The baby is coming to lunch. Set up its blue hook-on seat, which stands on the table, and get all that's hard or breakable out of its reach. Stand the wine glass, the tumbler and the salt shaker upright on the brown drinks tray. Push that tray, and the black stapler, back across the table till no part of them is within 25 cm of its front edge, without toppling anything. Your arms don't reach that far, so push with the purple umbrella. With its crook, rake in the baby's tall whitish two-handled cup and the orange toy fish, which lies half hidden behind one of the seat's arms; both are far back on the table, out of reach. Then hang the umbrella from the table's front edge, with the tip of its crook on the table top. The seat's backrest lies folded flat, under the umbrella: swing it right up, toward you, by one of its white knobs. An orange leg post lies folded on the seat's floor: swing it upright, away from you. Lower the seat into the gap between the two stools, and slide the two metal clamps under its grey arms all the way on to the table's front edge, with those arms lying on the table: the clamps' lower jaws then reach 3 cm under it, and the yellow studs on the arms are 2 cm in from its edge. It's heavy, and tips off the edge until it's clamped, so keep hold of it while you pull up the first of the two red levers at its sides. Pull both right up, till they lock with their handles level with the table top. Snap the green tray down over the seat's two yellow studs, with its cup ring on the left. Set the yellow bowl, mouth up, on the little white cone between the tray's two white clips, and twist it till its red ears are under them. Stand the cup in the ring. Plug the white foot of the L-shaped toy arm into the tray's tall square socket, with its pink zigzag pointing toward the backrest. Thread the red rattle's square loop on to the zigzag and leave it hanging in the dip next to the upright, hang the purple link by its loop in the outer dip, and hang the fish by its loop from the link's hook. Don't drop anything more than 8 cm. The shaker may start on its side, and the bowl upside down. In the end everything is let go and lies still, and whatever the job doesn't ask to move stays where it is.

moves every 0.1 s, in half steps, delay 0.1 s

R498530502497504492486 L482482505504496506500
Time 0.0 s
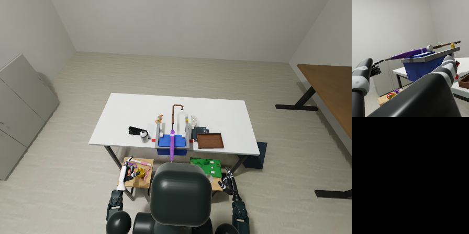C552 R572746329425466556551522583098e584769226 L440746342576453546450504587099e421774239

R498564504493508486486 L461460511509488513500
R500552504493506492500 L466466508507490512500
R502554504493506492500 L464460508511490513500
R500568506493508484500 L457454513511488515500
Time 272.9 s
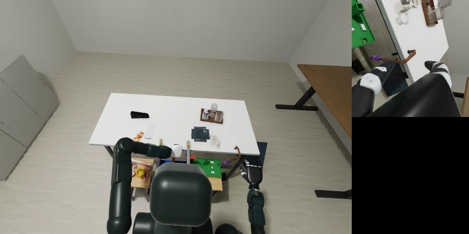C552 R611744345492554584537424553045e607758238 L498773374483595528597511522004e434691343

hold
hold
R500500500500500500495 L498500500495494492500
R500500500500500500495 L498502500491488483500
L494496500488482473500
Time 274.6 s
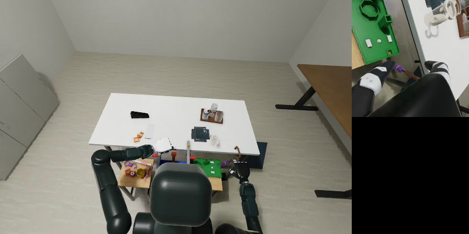C552 R597762353477571567533441574045e606760248 L491760374539591512574461555004e402707331

R450544533482486507500 L467478510496484476500
R450540533484488507500 L467478510496482476500
R450538533484488507500 L465478510498482476500e463534462
R446542534483486509500 L461480511498482476500e463538458
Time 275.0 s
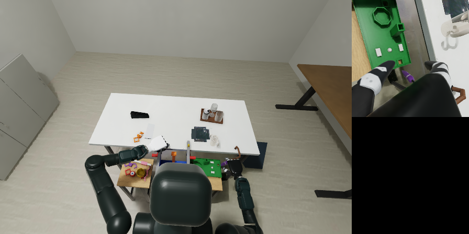C552 R588772359469578555529453583045e605761256 L485755376551584515561451563004e394711325

R448540533485486509500 L459484511497482478500
R450538535484486507500 L455486513497482478500
R448542535484486507500 L453484513499480478500
R448540535484488507500 L451486513499480478500e471534458
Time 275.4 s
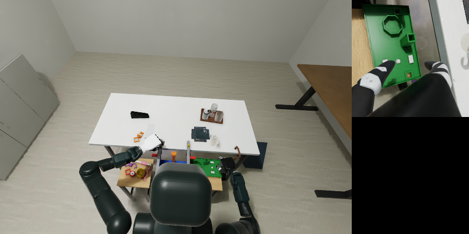C552 R580782364461582542523465591045e602762265 L478750378562576521545444569004e388716318

R446540536484488507500 L447488510499480478500e471538452
R444540536483486509500 L441490510499478478500
R448536533485486509500 L444494508499480480500
R456528531488488507500 L436494506499478480500
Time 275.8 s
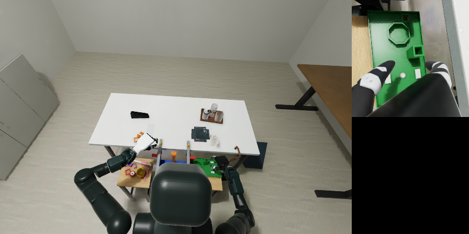C552 R572792369455585527517478596045e598762275 L469747380569566530527438574004e383721309

R460522527490490505500 L428494505498476476500
R467514520492494505500 L438498504499480482500e481532449
R479502513 L436502500499480484500e482536447
R488498507 L428500497501478480500
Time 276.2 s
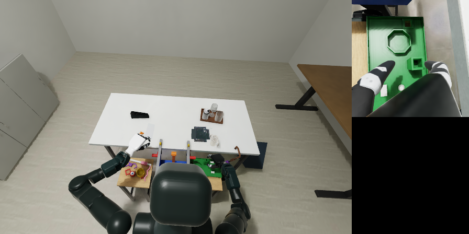C552 R566797373451585520514485598045e595761282 L457744382573556540508436576004e378725301

R492498501 L433504494499480482500
R492500499 L429506491499478486500
R492500499 L427500487501478484500
R494500498 L423502483501478484500e484522437
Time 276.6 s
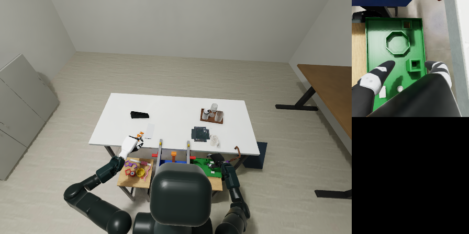C552 R566797373451585520514485598045e595761283 L445743380573546550490435575004e375728291

R494500498 L422504479501478486500e486522435
L424506473501476486500
L426506471501478486500
L447506479499484492500
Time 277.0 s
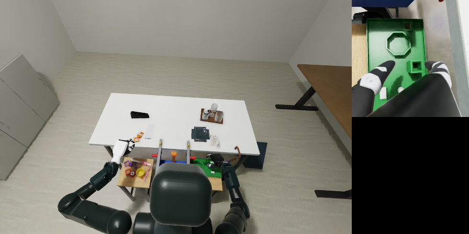C552 R565797373451585519513486598045e594761283 L431742377569537562472435571004e372730280

L446504475500484494500
L440496468503482492500
L429498463503480492500e490500435
L450504473500486496500e497506450
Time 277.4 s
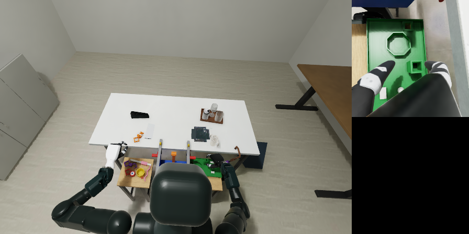C552 R565797373451585519513486598045e594761283 L420741372564532570461435565004e370729272

L454502469500486496500
L454496465502486496500
L453498463502486496500
L458500471502488498500
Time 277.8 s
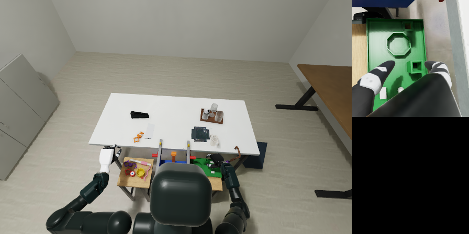C552 R565797373451585519513486598044e594761283 L412739366559528576453435560004e369728263

L468502478500492500500
L475500482500494500500
L479498483500494500500
L483498485500494498500
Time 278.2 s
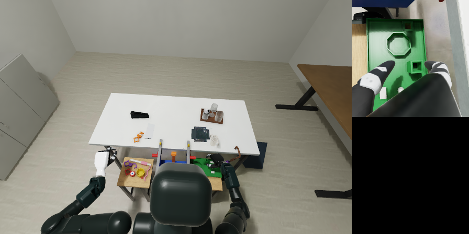C552 R565797373451585519513486598044e594761283 L406739362555528579450435557004e368726258

L485498487e503504480
L485498489500496500500e503506482
L485498489502494500500
L487500489
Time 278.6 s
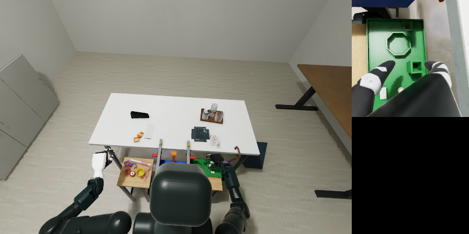C552 R565797373451585519513486598044e594761283 L403738360553527581448435556004e368725255

L489500491
L492500497
L496500498
hold
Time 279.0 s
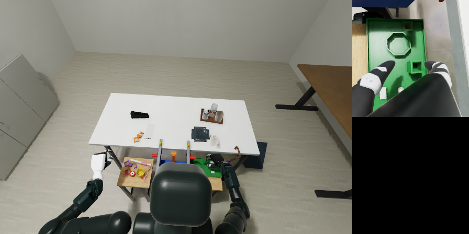C552 R565797373451585519513486598044e594761283 L402738359552527581448435555004e368725253

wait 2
R503514508502500498500
R503526514
R503528516
R503516514
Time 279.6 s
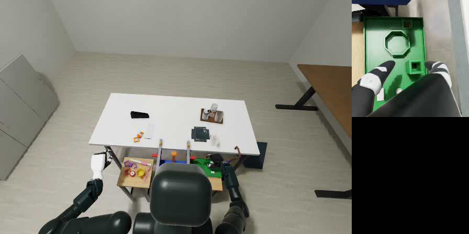C552 R565800374451585519513485598044e593761284 L402738358552527581447435555004e368725253

R501512512
R503512512
R501514510
R503512510
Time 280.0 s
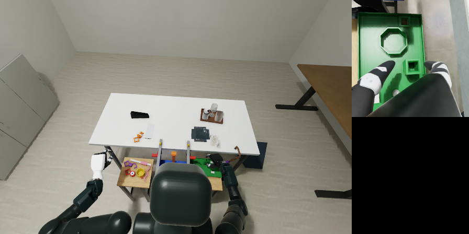C552 R566803376451585519513485598044e592761286 L402738358552527581447435555004e368725253

R501512510e505490514
R503512510e507488514
R511504509
R511496509502502500468
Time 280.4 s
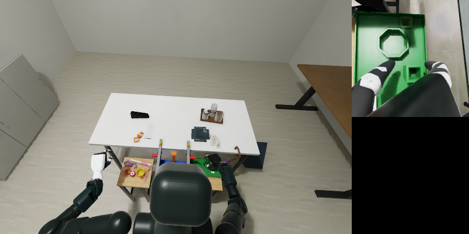C552 R564807377450585518511486598044e592760288 L402738358552527581447435555004e368725253

R509494507502502500468
R506496506502502500492
R506496504502502500492
R504496504502502500492
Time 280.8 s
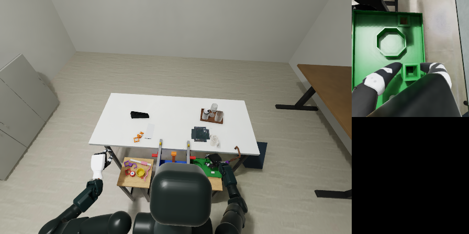C552 R564807377450585518511486598024e592760288 L402738358552527581447435555004e368725253

R504496504
R504498502
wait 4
R508478493
R515456485
R519442479
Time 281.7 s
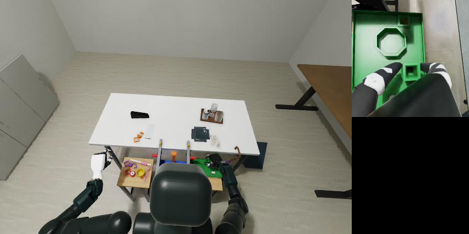C552 R565805376451585518512486598024e593760287 L402738358552527581447435555004e368725253

R518440475504500496490
R521434453511490489490
R524428434519484483490
R523422422523482478490
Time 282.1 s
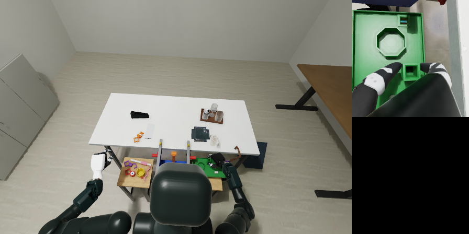C552 R567791371453586521506479598024e601758280 L402738358552527581447435555004e368725253

R519422419521480479490
R509418421521480479490
R503414428523482478490
R492404440527484480490
